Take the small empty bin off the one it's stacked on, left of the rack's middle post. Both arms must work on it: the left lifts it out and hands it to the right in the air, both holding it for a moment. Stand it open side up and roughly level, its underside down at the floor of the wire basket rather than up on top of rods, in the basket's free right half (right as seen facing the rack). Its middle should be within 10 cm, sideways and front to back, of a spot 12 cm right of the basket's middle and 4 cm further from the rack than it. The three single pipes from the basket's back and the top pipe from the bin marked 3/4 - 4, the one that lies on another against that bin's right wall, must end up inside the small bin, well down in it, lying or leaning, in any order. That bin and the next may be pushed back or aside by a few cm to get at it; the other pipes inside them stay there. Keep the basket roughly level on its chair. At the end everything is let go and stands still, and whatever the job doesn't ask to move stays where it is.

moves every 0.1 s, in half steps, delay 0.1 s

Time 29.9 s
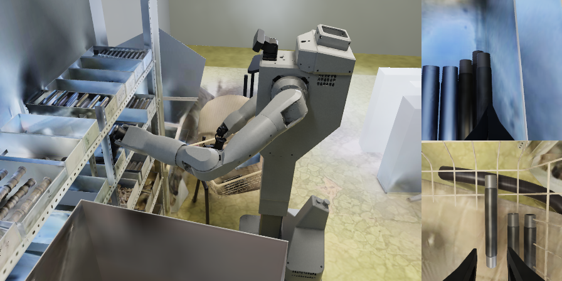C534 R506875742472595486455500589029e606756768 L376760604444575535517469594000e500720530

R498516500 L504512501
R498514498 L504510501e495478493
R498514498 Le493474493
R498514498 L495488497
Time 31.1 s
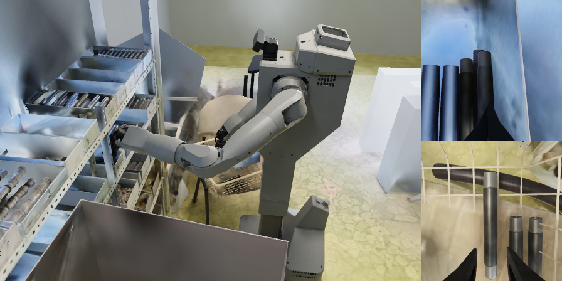C534 R506880742472595486455499589029e604759765 L376762604445576535517470594000e499717529

hold
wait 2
R495516497 L500508502502500498504
R491530493502498498500 L501514506501502496500
R488534489 L501518504501502496500
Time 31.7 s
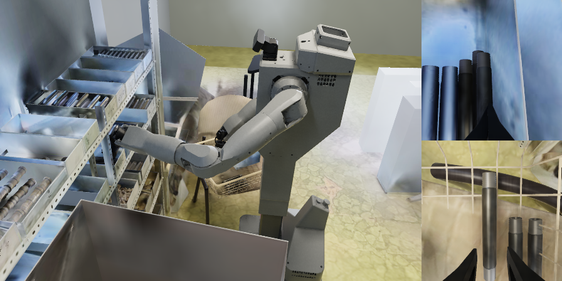C534 R506882743472595487454499589029e603760764 L376762604445576535517469593000e499717529

R488516489 L503514506
R489512495 L503512508
R494514497 L503514506502502498500e494488501
R494516503 L503514506e494484501
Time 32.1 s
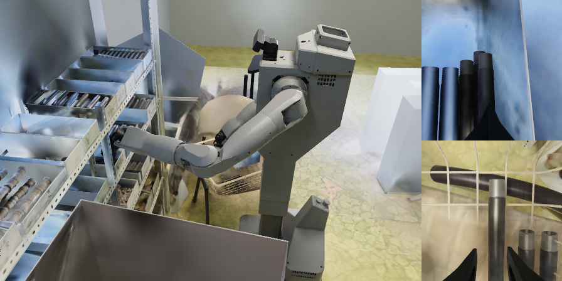C534 R504887741473595487454499589029e600764761 L376764605447576537517467593000e498716529

R496516499 L500508500
R495514491 L500506500499500496500
R495514493 L502510502
R494512497 L502512502
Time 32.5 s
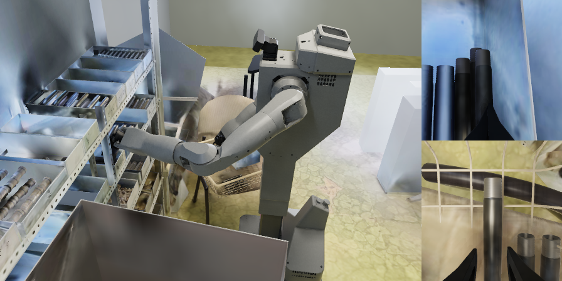C534 R503890740473595487454499589029e599765759 L376764605447576538517466592000e498715529

R496508499500500500494 L502512502
R498502500500498500494 L502510502
R500500500500498500488 L504510501
R500500502500500500488 L504508501e498492498
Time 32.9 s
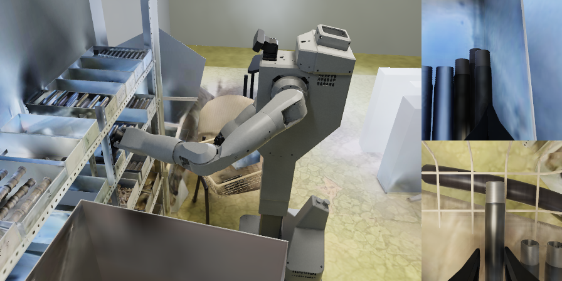C534 R503891740473595486453500588019e598766758 L376764605447576538517465592000e498714530

R501500504500502500489 L504508501e498492498
R501500504500502500490 L502506500
R502500502500500500494 L504508499
R502500502500500500494 L504508497
